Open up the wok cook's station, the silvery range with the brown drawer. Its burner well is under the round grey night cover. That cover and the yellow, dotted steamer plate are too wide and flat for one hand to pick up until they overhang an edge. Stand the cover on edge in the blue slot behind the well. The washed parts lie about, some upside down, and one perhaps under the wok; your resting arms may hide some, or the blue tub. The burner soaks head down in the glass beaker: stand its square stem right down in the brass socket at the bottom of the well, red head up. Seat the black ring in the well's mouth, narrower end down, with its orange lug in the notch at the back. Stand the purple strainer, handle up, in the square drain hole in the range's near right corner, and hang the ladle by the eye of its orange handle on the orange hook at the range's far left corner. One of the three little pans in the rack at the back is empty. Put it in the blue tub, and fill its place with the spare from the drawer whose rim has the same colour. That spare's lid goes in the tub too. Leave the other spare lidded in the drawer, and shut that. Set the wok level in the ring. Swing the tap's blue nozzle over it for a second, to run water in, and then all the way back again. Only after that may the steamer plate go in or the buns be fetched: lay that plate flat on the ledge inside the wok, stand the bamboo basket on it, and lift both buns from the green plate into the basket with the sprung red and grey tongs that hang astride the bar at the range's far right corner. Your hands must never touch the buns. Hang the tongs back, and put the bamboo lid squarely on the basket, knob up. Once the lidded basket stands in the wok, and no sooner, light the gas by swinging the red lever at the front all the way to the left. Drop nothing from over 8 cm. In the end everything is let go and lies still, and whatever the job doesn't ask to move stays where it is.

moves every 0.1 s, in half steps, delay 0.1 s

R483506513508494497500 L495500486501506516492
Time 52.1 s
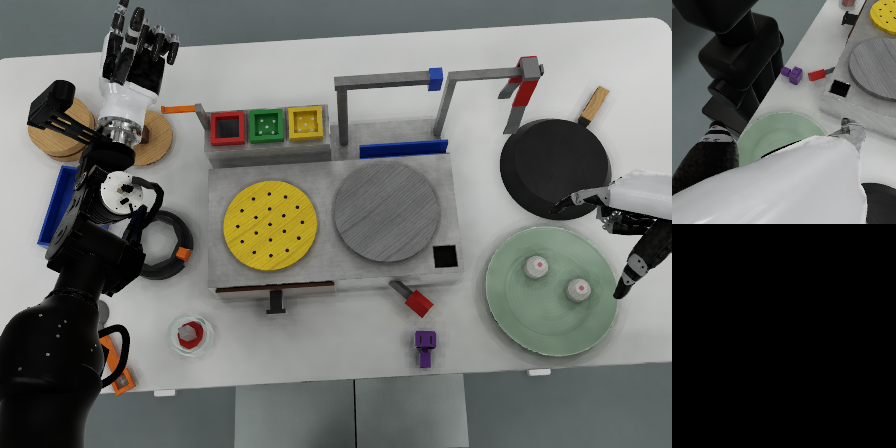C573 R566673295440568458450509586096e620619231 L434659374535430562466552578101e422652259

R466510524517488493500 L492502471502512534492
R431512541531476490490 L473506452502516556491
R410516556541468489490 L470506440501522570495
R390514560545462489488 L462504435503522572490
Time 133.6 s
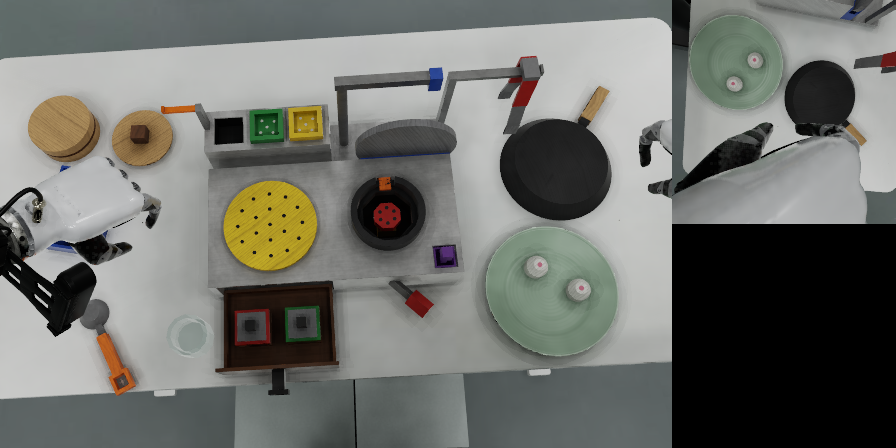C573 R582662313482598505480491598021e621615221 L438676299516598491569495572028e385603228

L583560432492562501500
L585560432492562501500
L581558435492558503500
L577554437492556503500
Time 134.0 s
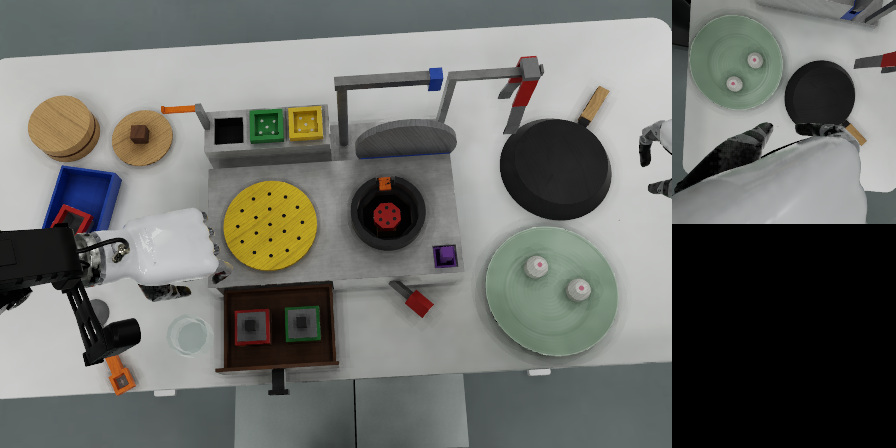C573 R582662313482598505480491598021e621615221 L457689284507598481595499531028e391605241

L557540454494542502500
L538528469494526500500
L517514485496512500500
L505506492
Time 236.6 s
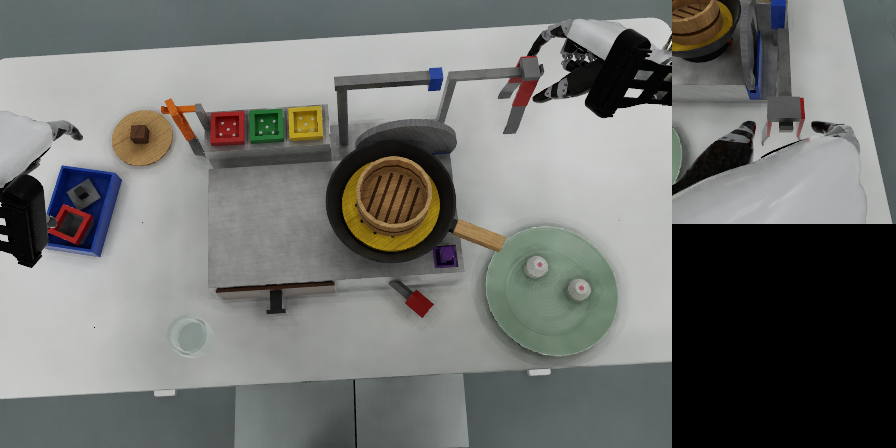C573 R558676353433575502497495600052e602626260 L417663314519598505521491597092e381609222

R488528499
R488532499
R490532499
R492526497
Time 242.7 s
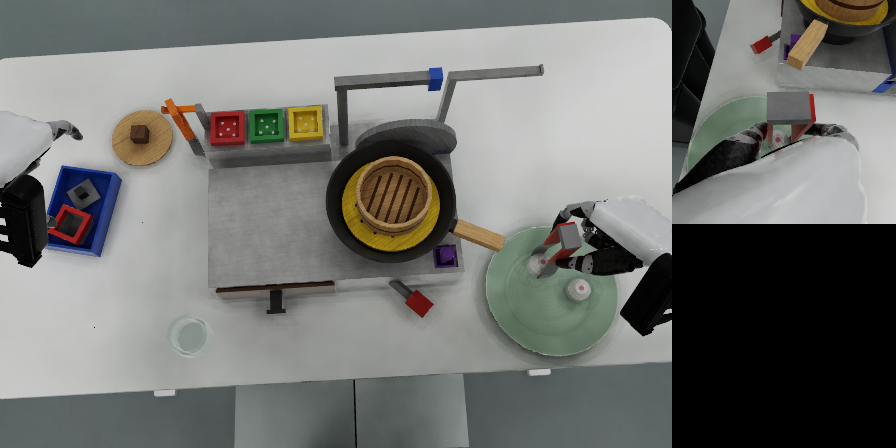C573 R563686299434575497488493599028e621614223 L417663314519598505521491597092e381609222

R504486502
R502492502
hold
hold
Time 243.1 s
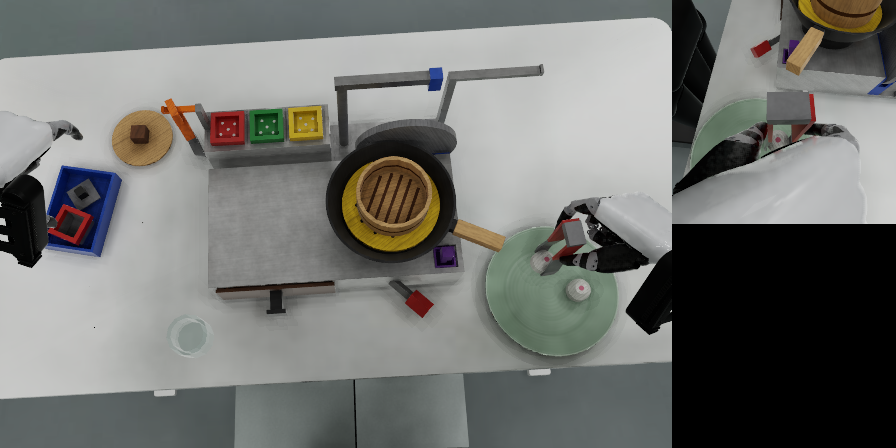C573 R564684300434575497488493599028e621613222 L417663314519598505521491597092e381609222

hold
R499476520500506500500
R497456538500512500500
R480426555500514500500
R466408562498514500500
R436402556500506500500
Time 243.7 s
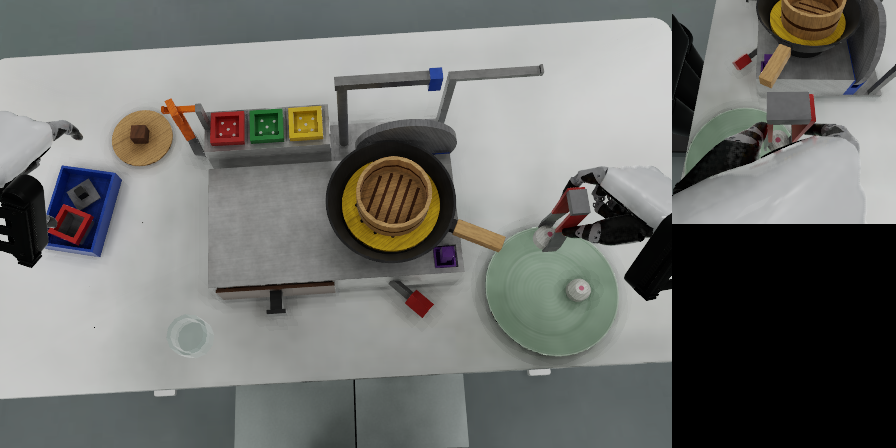C573 R561672310434575503500496600028e620612225 L417663314519598505521491597092e381609222

R415406544
R392420529500494500500
R378432520500490500500
R363450508502484500500
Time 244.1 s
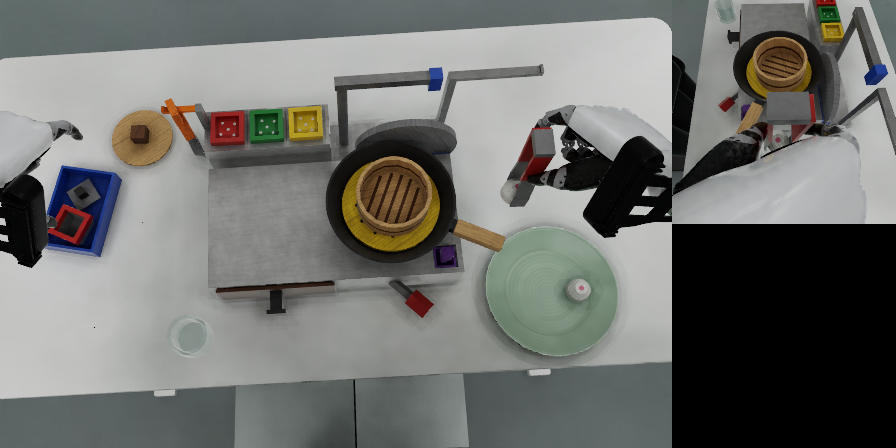C573 R546657316434575503501497600028e618612234 L417663314519598505521491597092e381609222

R356460502504482500500
R360480494504484502500
R364494491506484502500
R399508489506488500500
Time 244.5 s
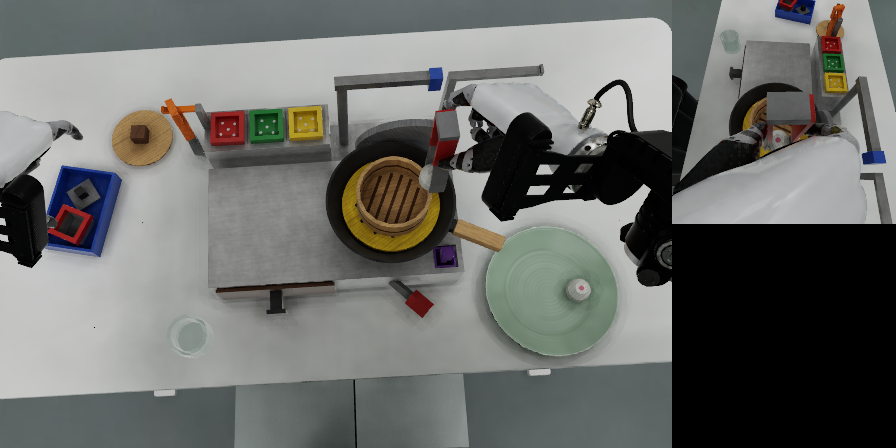C573 R517651317434575499491494599028e608613252 L417663314519598505521491597092e381609222

R428514491504492500500e459480539
R466510494e477476516
R484486499506496500500
R496494502
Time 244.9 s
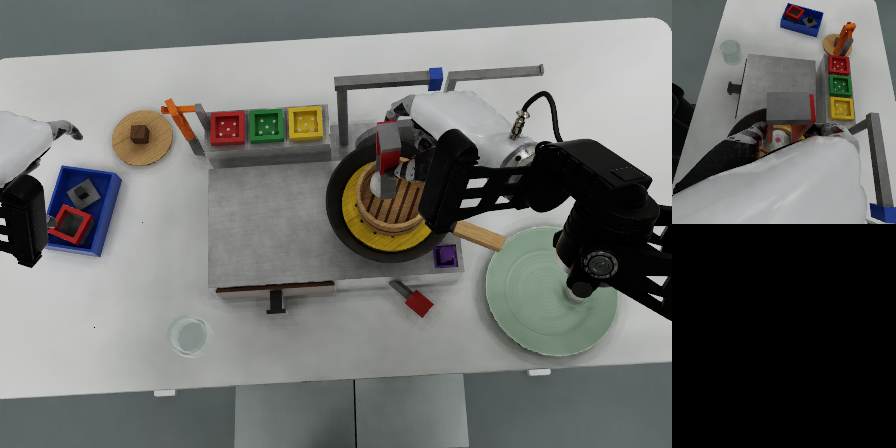C573 R508653316434575498488492599028e602611259 L417663314519598505521491597092e381609222

hold
hold
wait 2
R500508500
R500514500
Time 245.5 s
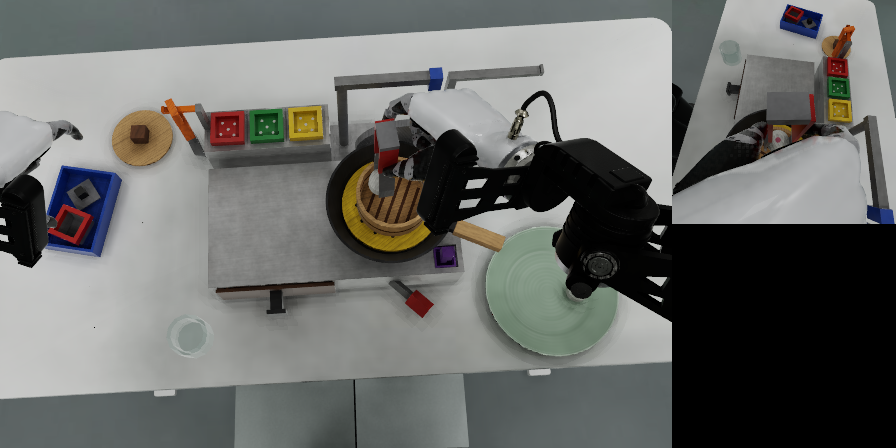C573 R508653316434575498487491599028e602611259 L417663314519598505521491597092e381609222

R498526498
R498532496e494490504
R498536494498500502500e492486503
R494524500
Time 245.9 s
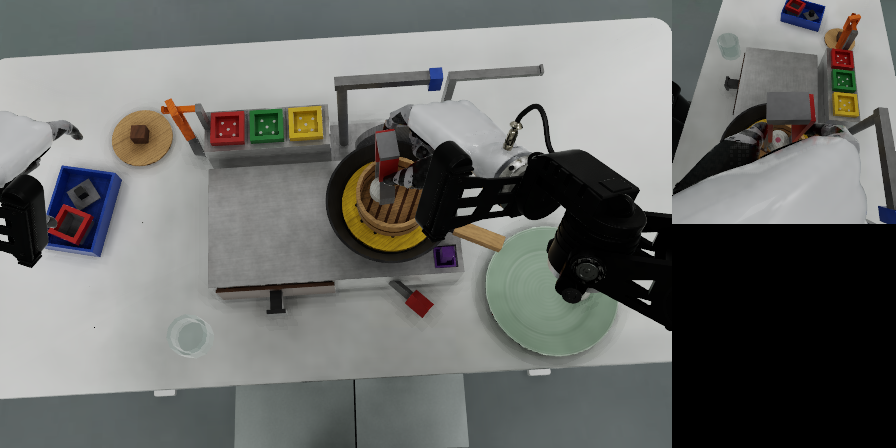C573 R508659316434575498488492599028e601612260 L417663314519598505521491597092e381609222

R494528498
R496532496
R498524496
R500518498e492488503
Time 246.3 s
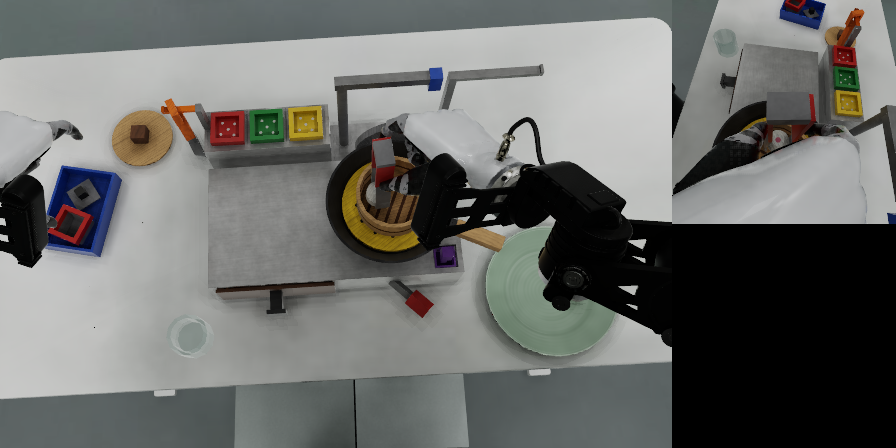C573 R508664316433575499488491599028e600612260 L417663314519598505521491597092e381609222

R500510498498502500515e492484503
R496492502502500502515
R496496500502500502507
hold
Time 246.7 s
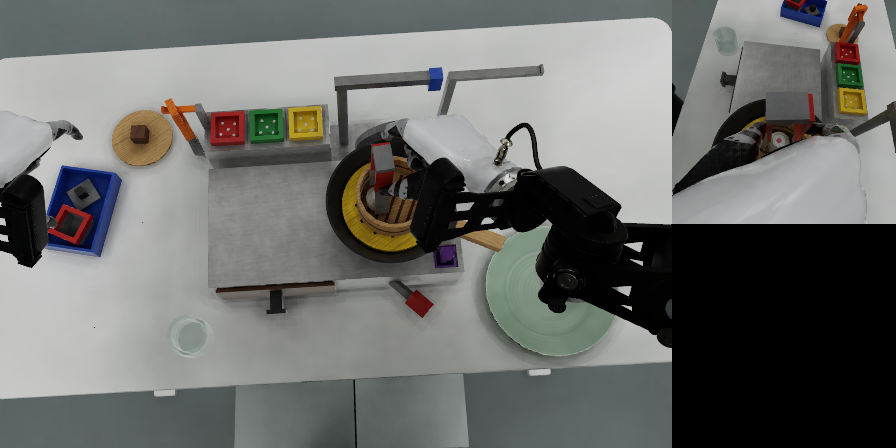C573 R507665316433574499488491599032e599611261 L417663314519598505521491597092e381609222

hold
hold
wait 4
R500488500
R500478500
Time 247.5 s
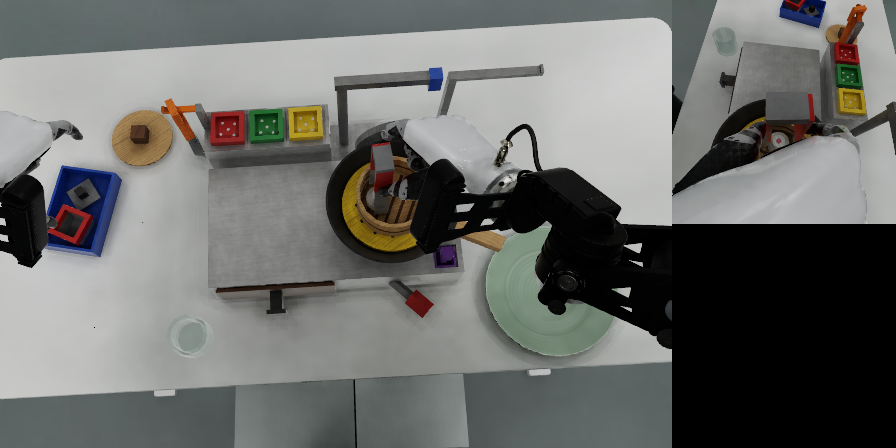C573 R507665316433574499488491599032e599610261 L417663314519598505521491597092e381609222

R502460502
R506450502e501460486
R526448504e514456473
R542446505
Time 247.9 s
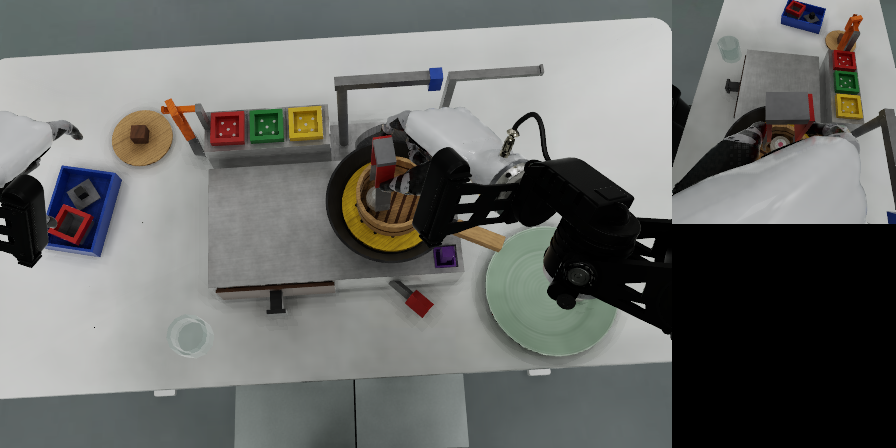C573 R509657315433574497488492599032e602606257 L417663314519598505521491597092e381609222

R582462504504502500500
R610476500506504500500
R633496497504508502500
R637512490502508504500
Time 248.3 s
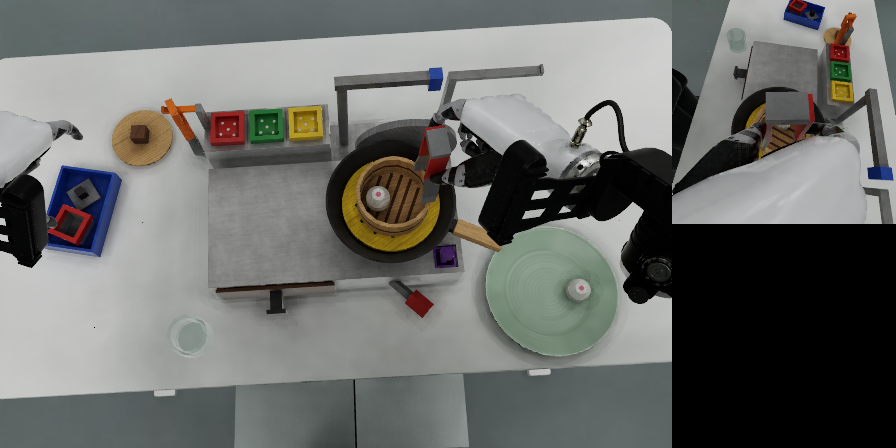C573 R527652314433574499487489599032e611604243 L417663314519598505521491597092e381609222

R635530483502508502500
R628540477502508502500
R620556468498508502500
R617566462498506502500
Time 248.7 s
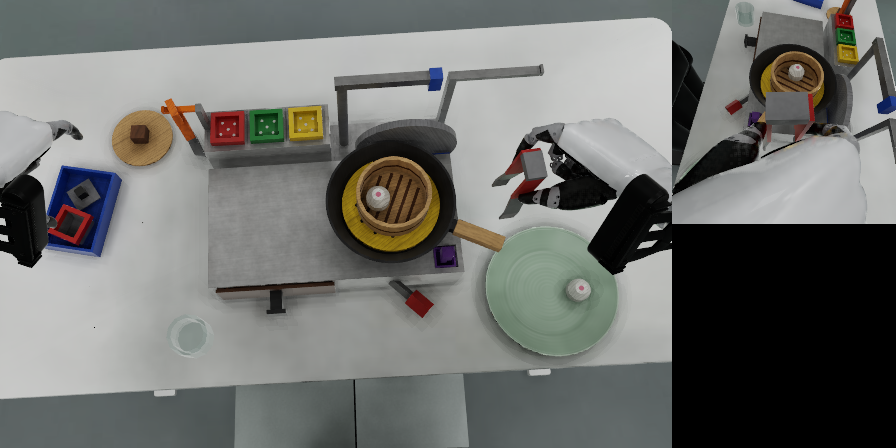C573 R551660309432573501489488599032e619606226 L417663314519598505521491597092e381609222

R605574455496504500500
R596578451496504498500
R580578443496502498500
R572580441494500498500
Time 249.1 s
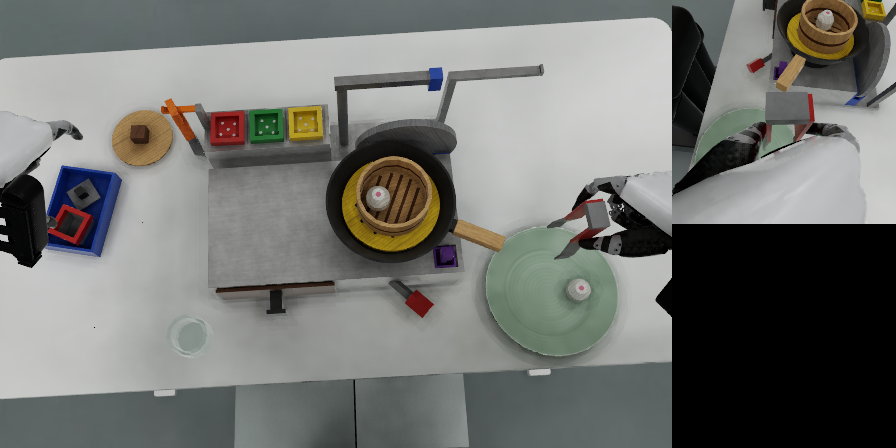C573 R567674300432573501489489599033e620607218 L417663314519598505521491597092e381609222

R551560453
R534542466496500498500
R517520481
R509508493
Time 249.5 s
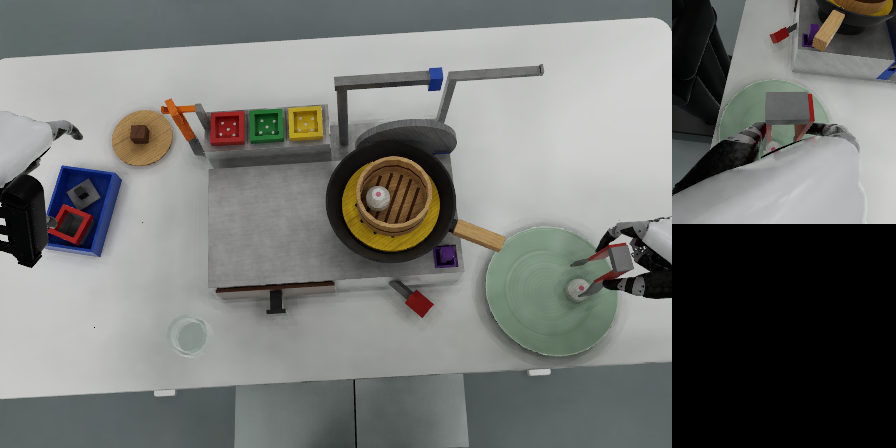C573 R576684292433574498488491599033e620607216 L417663314519598505521491597092e381609222

hold
hold
R504506500498502498500
R504512500494504498500
R502522498494502500500
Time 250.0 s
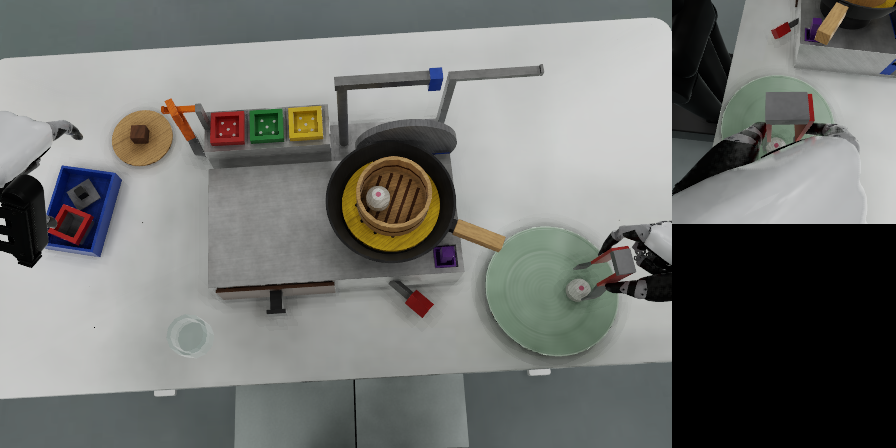C573 R577685292434575498489493599033e620607216 L417663314519598505521491597092e381609222

R498526500
R498530500
R496530498
R496524498
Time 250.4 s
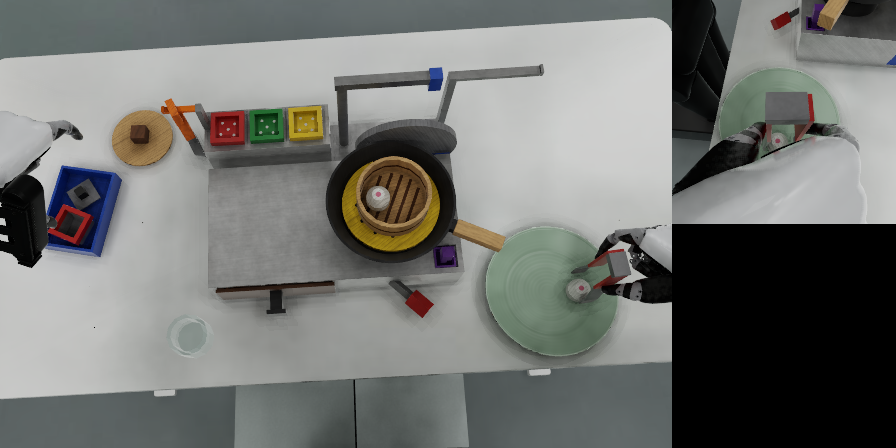C573 R577690292434575498490494599033e620608219 L417663314519598505521491597092e381609222

R498516498
R498508500498500500482
R498504500498502500482
R498500500500502500491
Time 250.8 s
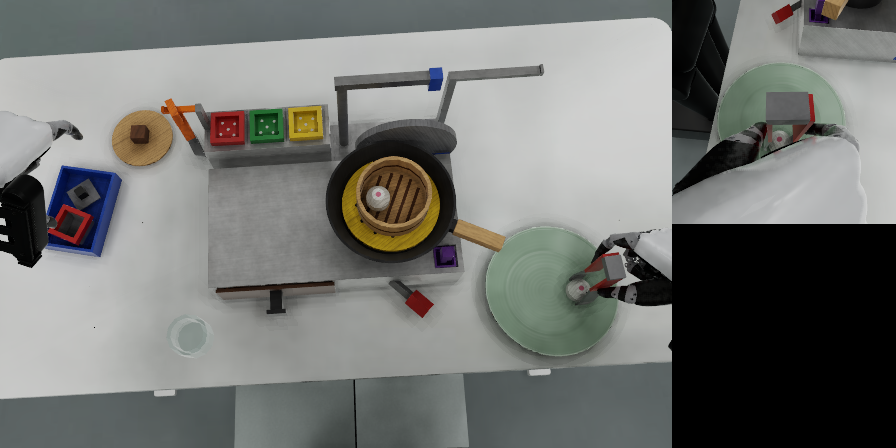C573 R577693291434575497490495599029e620609222 L417663314519598505521491597092e381609222

R498498500500500500494
R500500500500500500494
R502500502500500500494
R500488500500500500504
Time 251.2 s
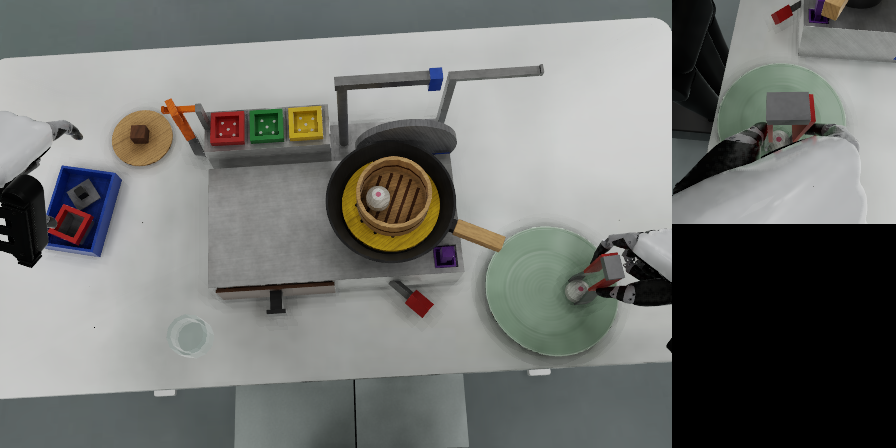C573 R577693291434575497490495599028e620609221 L417663314519598505521491597093e381609222

R498478500
R502464504
R502458502
R502464502
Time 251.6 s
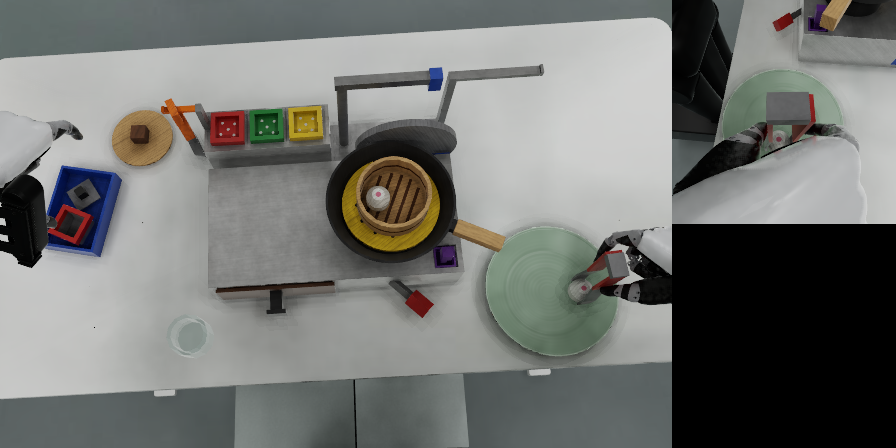C573 R577689291434575496490496599028e620608218 L417663314519598505521491597093e381609222

R502474504
R502486502
R502494502
hold
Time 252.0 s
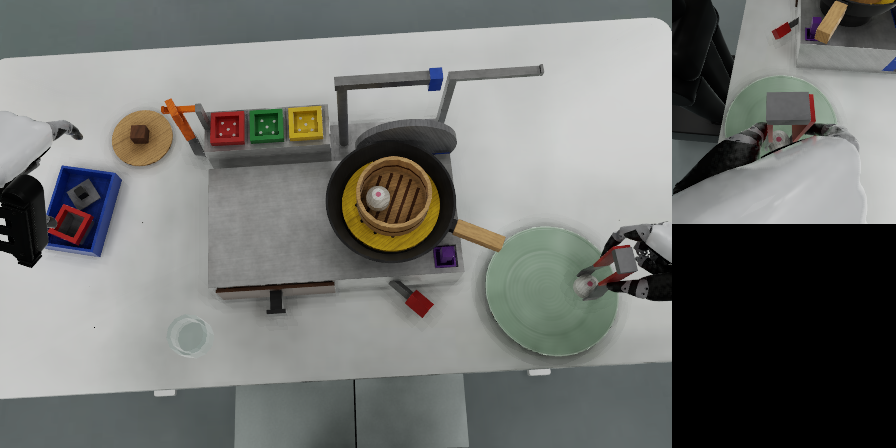C573 R577685291434575497490495599028e620607215 L417663314519598505521491597093e381609222

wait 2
R487478519502502500500
R471458536502504502500
R450434551504504504500
R440424558504502504500
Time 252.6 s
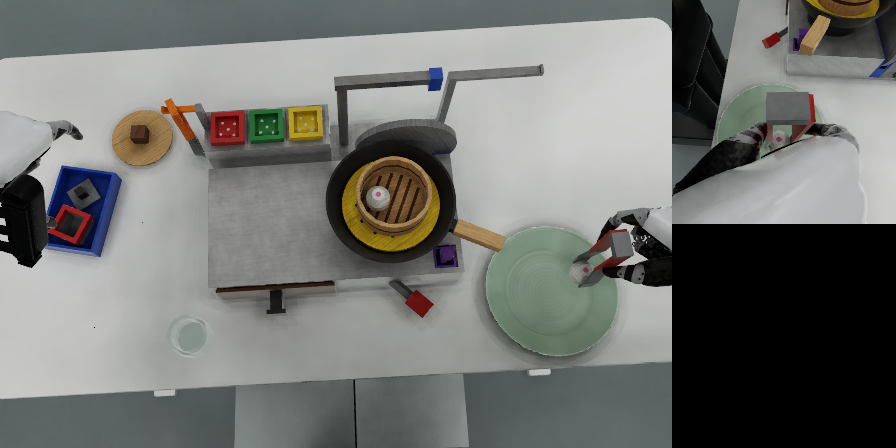C573 R572677298433574500494495600028e620607216 L417663314519598505521491597093e381609222

R422416559506500504500
R410416556
R396422547
R389430542504494500500
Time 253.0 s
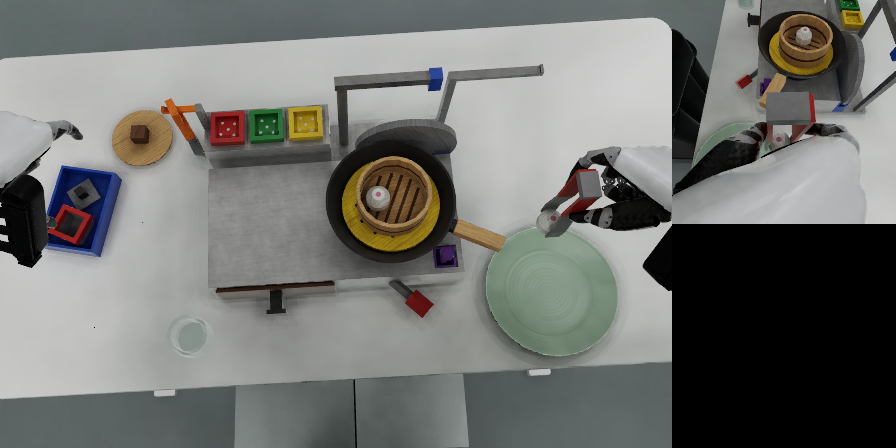C573 R556660310431573503496493600028e619606224 L417663314519598505521491597093e381609222

R375444533502490498500
R366456529500490496500
R362478518500488496500
R367494511498488496500
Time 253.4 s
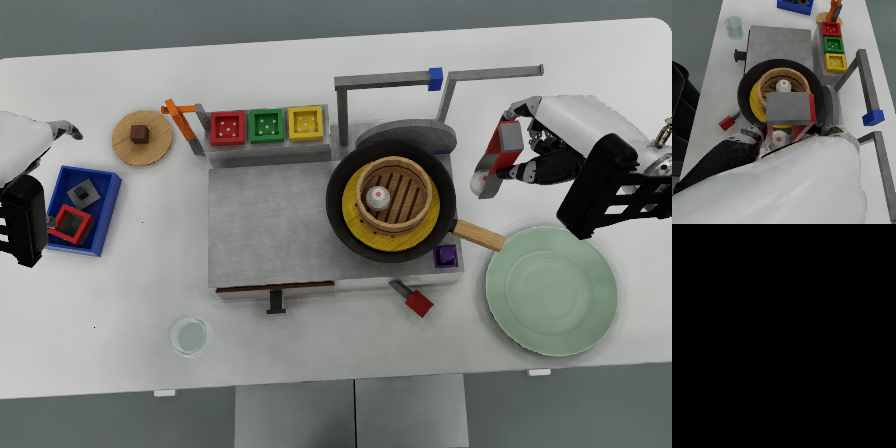C573 R532651316432574501492492599028e613604240 L417663314519598505521491597093e381609222

R398508503498492496500
R424510499500492498500
R462508497
R486504499
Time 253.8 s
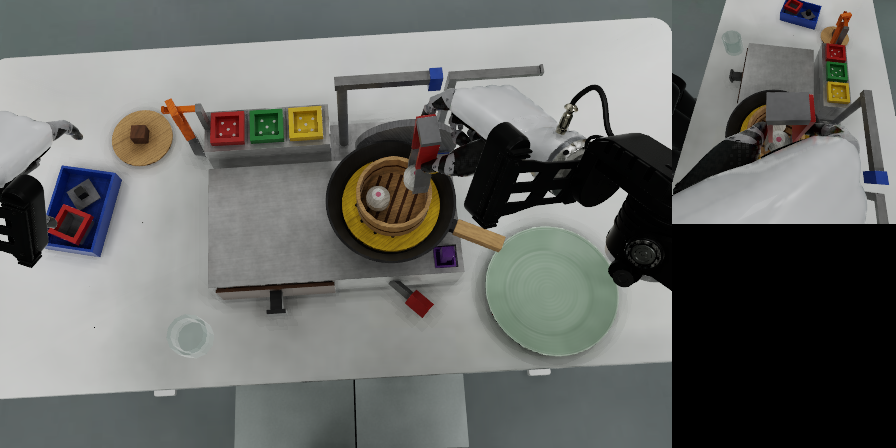C573 R517653317434575497487493599028e606603252 L417663314519598505521491597093e381609222

hold
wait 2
R498508498
R498514498
R498526498
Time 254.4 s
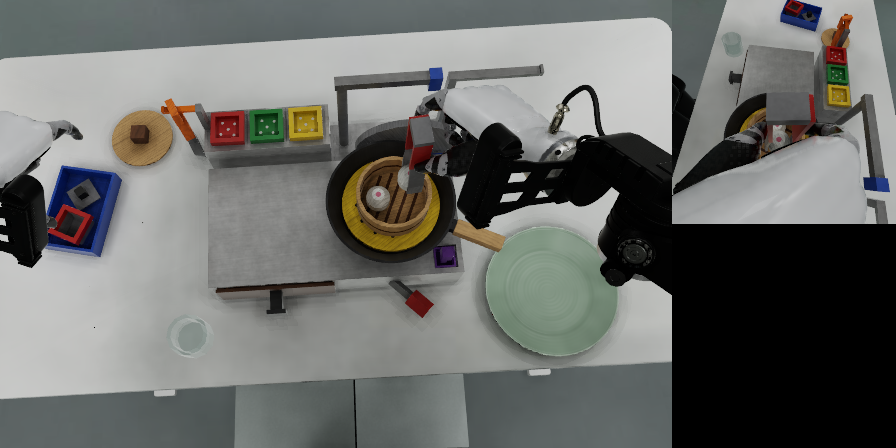C573 R517654317434575497488492599028e605604253 L417663314519598505521491597093e381609222

R498532498
R498536496
R498538496
R498538496
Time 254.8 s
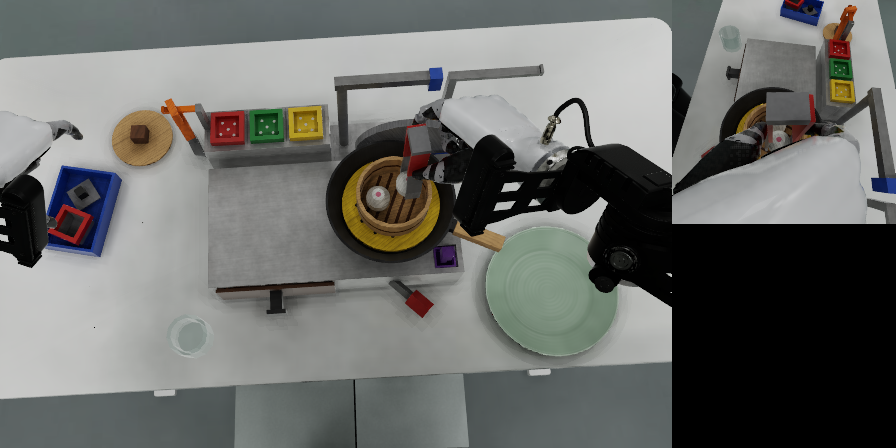C573 R516659317434575498488492599028e604605254 L417663314519598505521491597093e381609222

R496536496
R498526496
R498518498
R500508500498500500515e494494504
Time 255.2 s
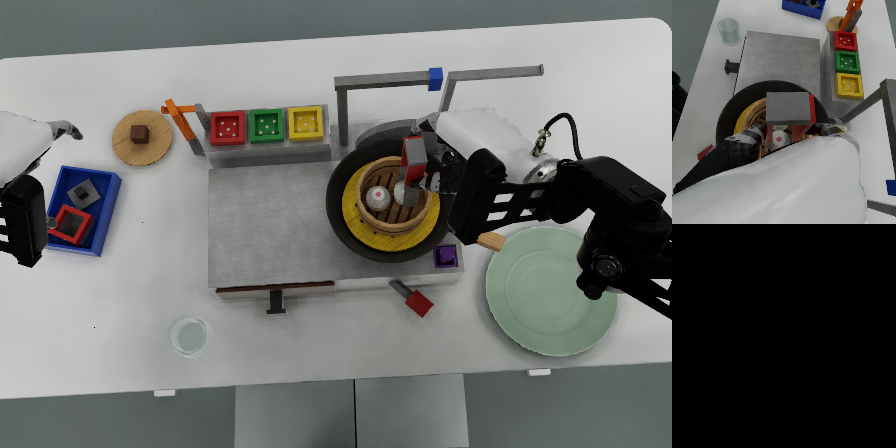C573 R516664317434575497487492599028e604608256 L417663314519598505521491597093e381609222

R500504498498500500515e494492502
R498496500502500500506
hold
hold
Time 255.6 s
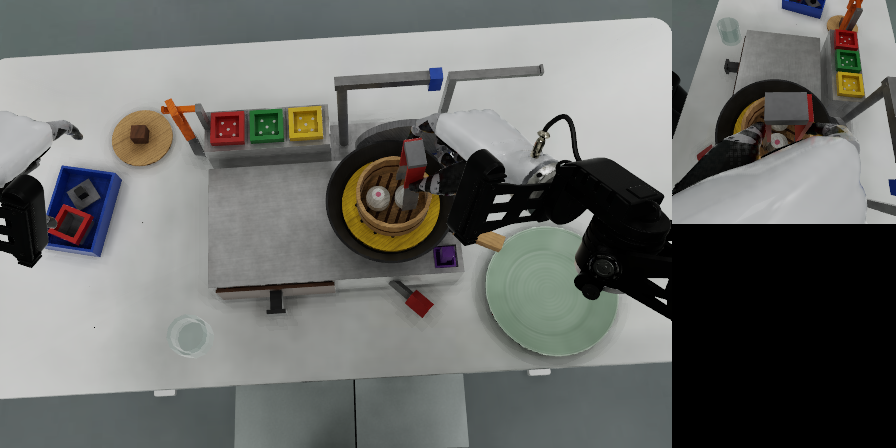C573 R516665317433575497488493599033e603607256 L417663314519598505521491597093e381609222

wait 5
R500488500
R500478500
R500462504
R502454504
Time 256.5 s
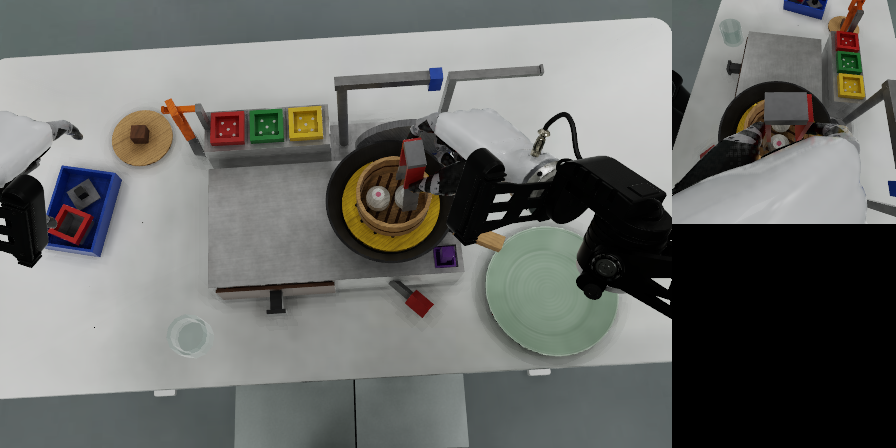C573 R516663316434575496487494599033e604606255 L417663314519598505521491597093e381609222

R515450517500506504500
R528452528498512506500
R557468548493520510500
R580484562489524513500
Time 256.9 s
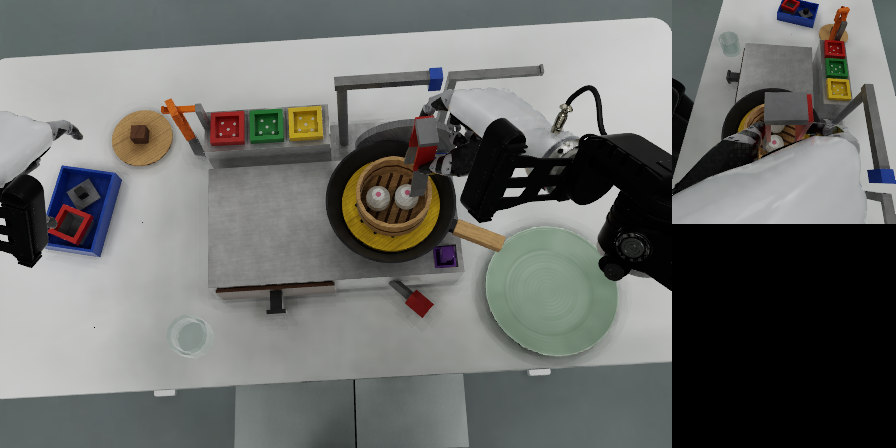C573 R521654321431572498494496600033e606604252 L417663314519598505521491597093e381609222

R600512563483526513500
R606532556481526513500
R605554541481520513500
R600566531483514511500
